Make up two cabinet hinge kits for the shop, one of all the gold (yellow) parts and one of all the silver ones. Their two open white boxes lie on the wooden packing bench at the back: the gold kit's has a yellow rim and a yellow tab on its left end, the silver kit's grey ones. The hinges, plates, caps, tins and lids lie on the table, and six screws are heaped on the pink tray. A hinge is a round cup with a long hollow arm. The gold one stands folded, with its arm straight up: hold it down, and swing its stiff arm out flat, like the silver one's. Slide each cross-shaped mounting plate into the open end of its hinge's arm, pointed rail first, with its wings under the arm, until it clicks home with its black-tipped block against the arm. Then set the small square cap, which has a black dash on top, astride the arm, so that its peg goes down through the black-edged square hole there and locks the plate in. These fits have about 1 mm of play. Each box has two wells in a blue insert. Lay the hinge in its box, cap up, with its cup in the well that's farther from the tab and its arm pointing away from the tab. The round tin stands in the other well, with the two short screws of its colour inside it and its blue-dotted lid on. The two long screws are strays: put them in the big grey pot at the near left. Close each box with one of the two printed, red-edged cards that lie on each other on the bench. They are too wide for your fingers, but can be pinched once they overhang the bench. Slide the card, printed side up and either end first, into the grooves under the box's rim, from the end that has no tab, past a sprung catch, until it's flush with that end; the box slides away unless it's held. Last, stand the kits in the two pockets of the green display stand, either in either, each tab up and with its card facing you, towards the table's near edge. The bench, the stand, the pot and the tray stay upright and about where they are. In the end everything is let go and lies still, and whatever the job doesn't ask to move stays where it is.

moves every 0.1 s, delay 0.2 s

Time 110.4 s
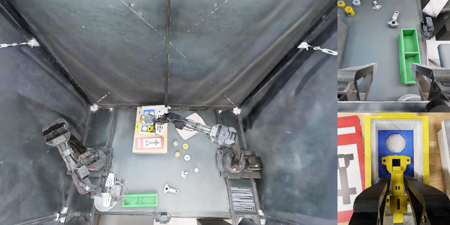C563 R481745344449586504506499600018 L449735251561579499502500600062

R498497499
R498498499
hold
hold
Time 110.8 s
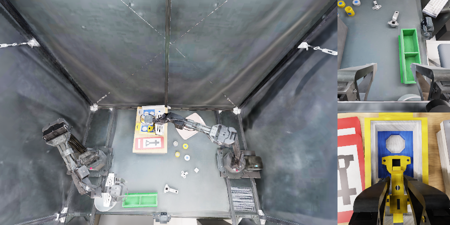C563 R480745344449586504506499600018 L449735251561579499502500600062

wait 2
R500500500500500500514 L508500500500497500500
R500500499500500500511 L516501502501495501500
R500500499500500500508 L528504502501494502500
L536509502501495504500
L532509501501497504500
R501495501500500501500 L532511501500499504500
